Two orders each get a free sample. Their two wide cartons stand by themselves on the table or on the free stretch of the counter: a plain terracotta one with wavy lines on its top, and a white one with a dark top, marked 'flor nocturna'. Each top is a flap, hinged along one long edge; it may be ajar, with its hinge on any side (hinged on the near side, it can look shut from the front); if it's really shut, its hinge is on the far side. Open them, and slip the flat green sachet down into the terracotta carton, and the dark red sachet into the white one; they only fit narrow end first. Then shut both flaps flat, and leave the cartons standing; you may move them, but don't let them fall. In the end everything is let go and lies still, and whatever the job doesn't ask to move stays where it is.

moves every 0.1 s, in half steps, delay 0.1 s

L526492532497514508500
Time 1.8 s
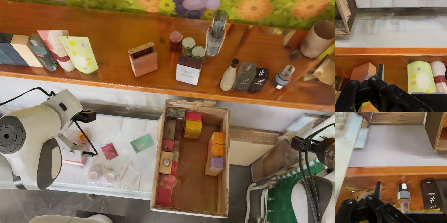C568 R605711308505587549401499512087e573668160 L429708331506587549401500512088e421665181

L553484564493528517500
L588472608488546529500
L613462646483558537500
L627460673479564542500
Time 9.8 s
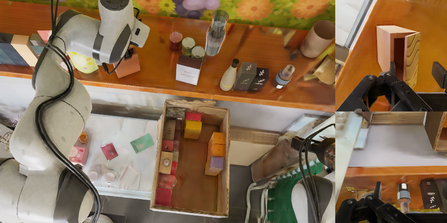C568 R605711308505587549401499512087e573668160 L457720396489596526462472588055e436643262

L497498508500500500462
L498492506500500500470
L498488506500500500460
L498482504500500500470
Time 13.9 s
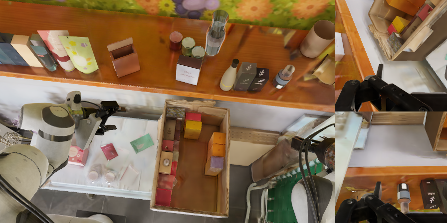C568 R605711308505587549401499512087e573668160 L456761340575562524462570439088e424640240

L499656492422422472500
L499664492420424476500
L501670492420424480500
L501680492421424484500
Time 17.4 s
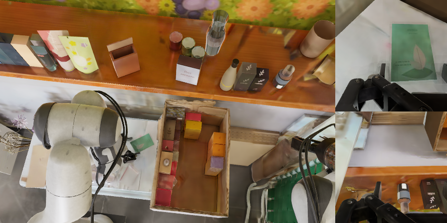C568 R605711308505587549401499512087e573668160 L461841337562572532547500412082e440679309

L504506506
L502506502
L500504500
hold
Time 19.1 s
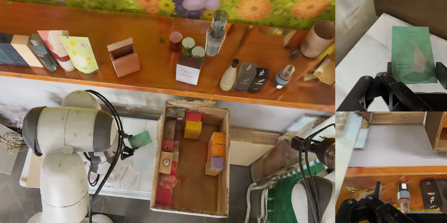C568 R605711308505587549401499512087e573668160 L460820339569567528535503406065e436663294

L491260487520546499490
L491262483525550506490
L489266481529554514490
L487272483536556526490
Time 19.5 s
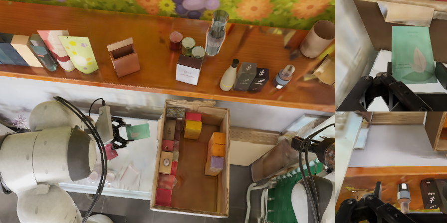C568 R605711308505587549401499512087e573668160 L460792341575564517511513401065e431648273

L483278487540556533490
L481282493547554543490
L482288499550552549490
L482292505554550556490
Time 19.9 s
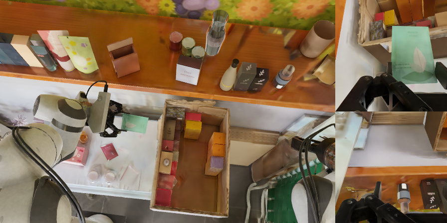C568 R605711308505587549401499512087e573668160 L459760342568573508476533409065e426641244

L479296516556546560490
L474296526557540566490
L470298532557536568490
L471302540555530568490
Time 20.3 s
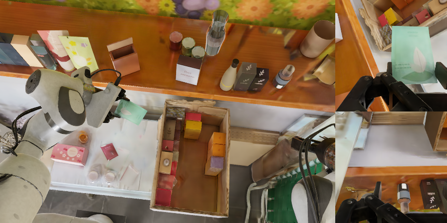C568 R605711308505587549401499512087e573668160 L460730346547586518443545431065e425642221

L469306548553526570490
L471318572549518573490
L475328594545514573490
L481354630539508575490
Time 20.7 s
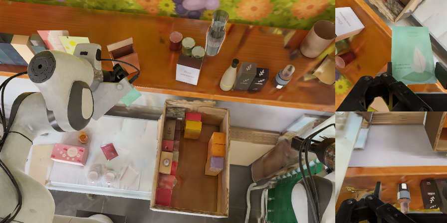C568 R605711308505587549401499512087e573668160 L459699356517590540417535456065e431644214

L487374661538504578490
L494412693535500576490
L499440715533498572490
L494486695524496552490
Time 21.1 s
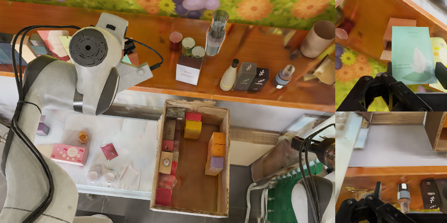C568 R605711308505587549401499512087e573668160 L459687374487583554408510463065e437642223

L484516668516496531490
L480514616511496513490
L479498574510496505490
L485480541510496503490
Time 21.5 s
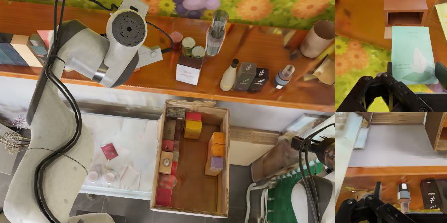C568 R605711308505587549401499512087e573668160 L458693392478580556407500463065e439640240

L489470521510496503490
L491470513510494505490
L491474511510494505490
L487476511510494505490
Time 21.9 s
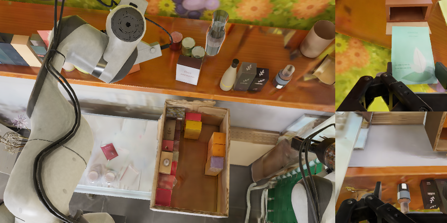C568 R605711308505587549401499512087e573668160 L458692393478579557407500463065e439640242

L485478511508494503490
L485478511508494503490
L485478511508494503490
L485478511508494503490
L485478511508494503490
L485478511508494503490
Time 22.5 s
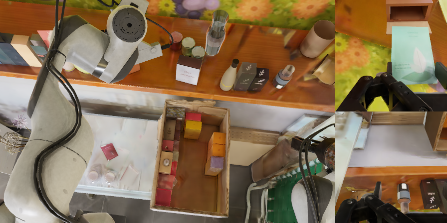C568 R605711308505587549401499512087e573668160 L458691394477578558407500462065e439640242

L489482509506496504490
L494488504
L498494502
hold
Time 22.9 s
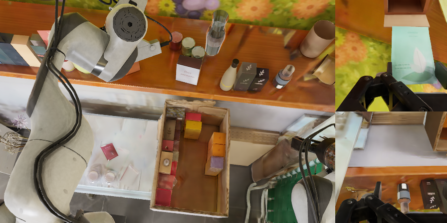C568 R605711308505587549401499512087e573668160 L457689395475577559408500461065e439640242

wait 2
L498518500
L498536502500500498490
L500556502498500498490
L500572504496502496490
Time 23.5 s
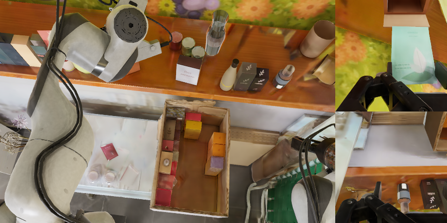C568 R605711308505587549401499512087e573668160 L457691395475577559408500461065e439640243

L500578504494502496490
L500578504494502496490
L500556504
L502536502
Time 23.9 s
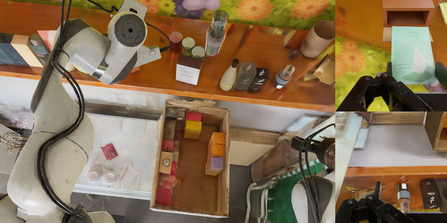C568 R605711308505587549401499512087e573668160 L456701396476579556408500461065e439640245

L502518500
L502510498
L502508498
L502508498
L500508498
L500508498
L500508498
L500508498
L500508498
L500508496
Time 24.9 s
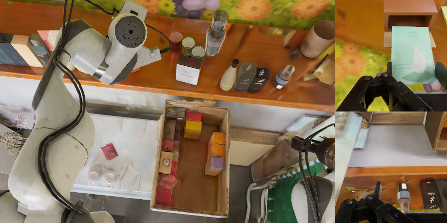C568 R605711308505587549401499512087e573668160 L457703396476579556408500461065e439640246

L500508496
L498504496
hold
hold
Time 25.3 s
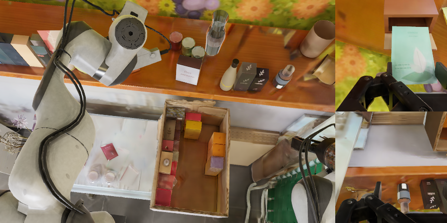C568 R605711308505587549401499512087e573668160 L457704396477579556408500462065e439640246

hold
hold
hold
hold
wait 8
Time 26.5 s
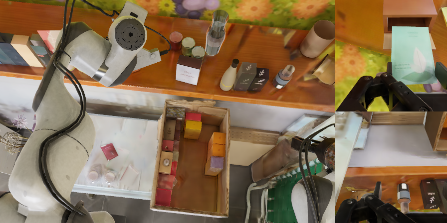C568 R605711308505587549401499512087e573668160 L457703395476579556408500461065e439640246

hold
L500520502
L500540502
L500570502
L502592502
L504602504
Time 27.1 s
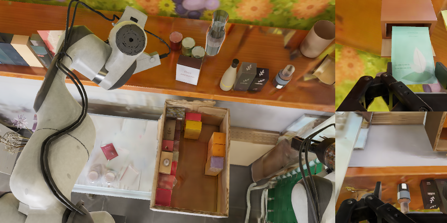C568 R605711308505587549401499512087e573668160 L456712394476579557408499461065e438640247

L506606506
L509576507
L509544509
L509518509500500498514
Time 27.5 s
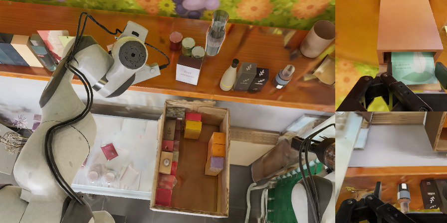C568 R605711308505587549401499512087e573668160 L456723394476579556408500461065e438641249

L509504509502500500514
L509500509502500500514
L509502507500500500508
L507502508
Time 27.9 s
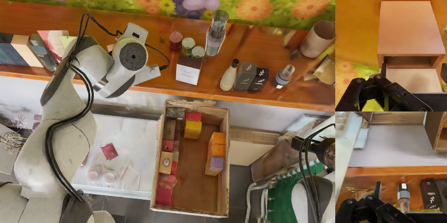C568 R605711308505587549401499512087e573668160 L456723394476579557408500461079e437641250

L507502508
L507502508
L507502508
L507502508
L507502508
L505502508
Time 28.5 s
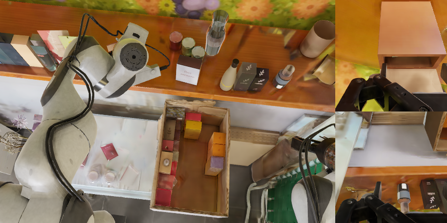C568 R605711308505587549401499512087e573668160 L456723394476579557408500461079e438641250

L503502508
L503500508
L500500506
L500500504
